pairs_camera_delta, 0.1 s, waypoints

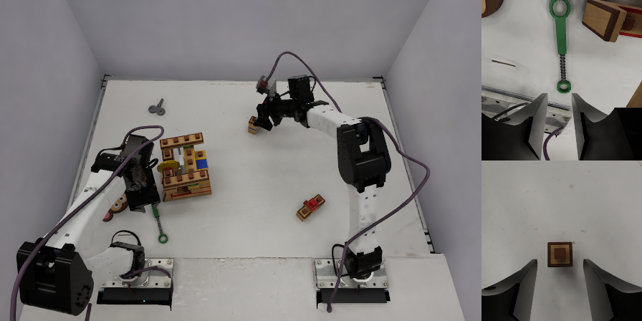R 66 -147 1094, -78 -8 62, 44 -78 45, 53. L -265 129 905, -9 32 94, 94 -28 18, 30. Camera 965, 1 -49 -87

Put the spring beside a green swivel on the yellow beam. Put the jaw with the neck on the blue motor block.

R: position x=+1 y=+0 z=+0 rotation rx=+0.2 ry=+0.0 rz=-0.1 grip=+1 | L: position x=-3 y=+1 z=+32 rotation rx=+3.5 ry=-1.0 rz=-0.6 grip=-1
